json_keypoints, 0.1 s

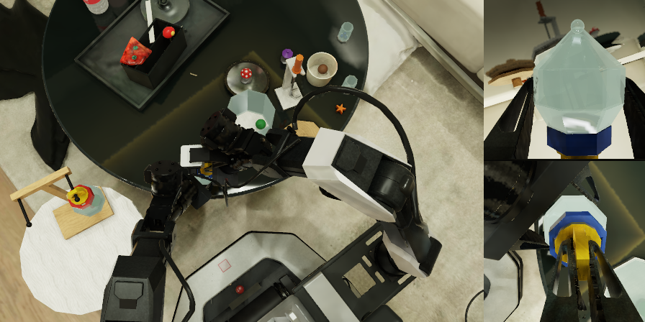R 407 -103 144, 39 40 -83, 81 -57 11, 8. L 423 -87 85, 33 -67 -66, 94 16 30, 66. Camera 167 -18 992, 23 -17 -96, -59 -81 0
{"right": {"points": [360.4, -150.5, 244.2, 395.8, -94.8, 143.0, 418.4, -110.8, 146.0]}, "left": {"points": [383.3, -6.2, 163.8, 463.5, -80.1, 97.7, 382.8, -94.2, 71.6]}}

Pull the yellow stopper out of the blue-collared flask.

{"right": {"points": [361.0, -150.4, 245.7, 400.3, -97.1, 145.2, 416.5, -108.6, 147.4]}, "left": {"points": [383.2, -6.3, 163.8, 456.7, -81.2, 95.6, 389.6, -93.1, 73.8]}}
